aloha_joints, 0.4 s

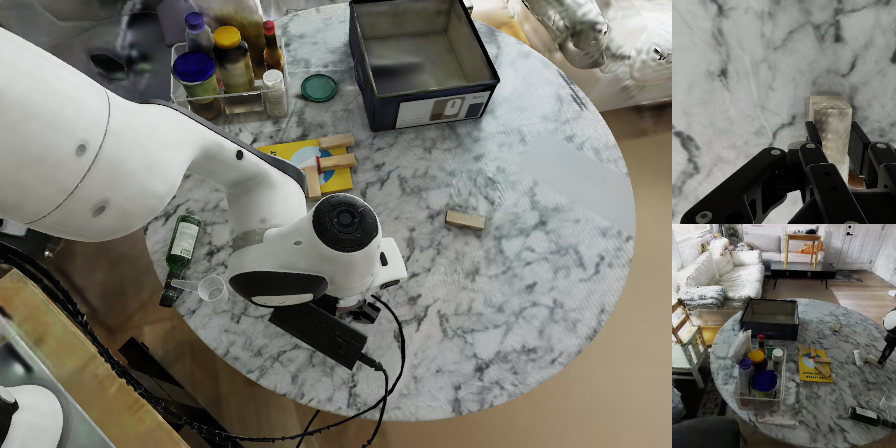R joints -10 25 -18 -129 20 153 -55, 470 -262 32, -1 1 -100, -17 98 1, 25. Camera 300 -388 774, 35 29 -89, 64 -77 1
[-0.170, 0.442, -0.311, -2.244, 0.346, 2.662, -0.953, 0.28]

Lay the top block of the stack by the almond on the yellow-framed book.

[0.006, 0.405, -0.373, -2.148, 0.275, 2.539, -0.544, 0.00]
